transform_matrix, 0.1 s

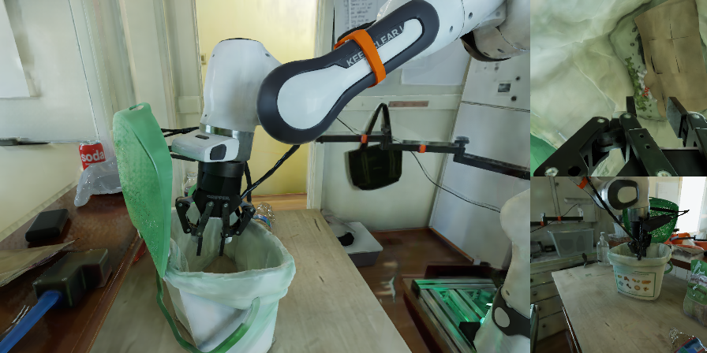R 611 -14 188, 19 12 -97, -95 -25 -21, 35. Camera 507 412 485, 1 -94 -35, -100 -1 -1
matrix: 0.267 -0.946 0.186 0.611 -0.961 -0.247 0.122 -0.014 -0.070 -0.212 -0.975 0.188; gripper: 0.035

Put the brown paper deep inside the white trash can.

matrix: 0.272 -0.947 0.172 0.600 -0.960 -0.254 0.122 -0.021 -0.071 -0.198 -0.978 0.258
